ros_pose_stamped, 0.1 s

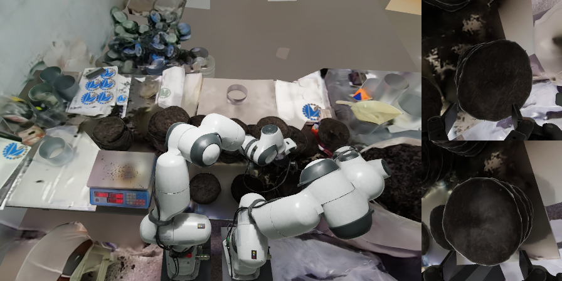R 265 -544 246, 15 40 -91, -37 -83 -42, 83. L 337 -387 258, -16 -41 -90, -37 -82 44, 76. Camera -189 16 1408, 53 -1 -85, -1 -100 0
right_pose: {position: {x: 0.2647, y: -0.5436, z: 0.2461}, orientation: {x: -0.956, y: 0.199, z: -0.034, w: 0.215}}
right_gripper: {position: 0.0834}
left_pose: {position: {x: 0.3366, y: -0.3872, z: 0.2581}, orientation: {x: 0.953, y: -0.204, z: -0.035, w: 0.223}}
left_gripper: {position: 0.0763}

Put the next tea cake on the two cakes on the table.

right_pose: {position: {x: 0.2721, y: -0.5486, z: 0.2319}, orientation: {x: -0.950, y: 0.209, z: -0.049, w: 0.229}}
right_gripper: {position: 0.0833}
left_pose: {position: {x: 0.3401, y: -0.4022, z: 0.2339}, orientation: {x: 0.949, y: -0.209, z: -0.052, w: 0.229}}
left_gripper: {position: 0.0765}
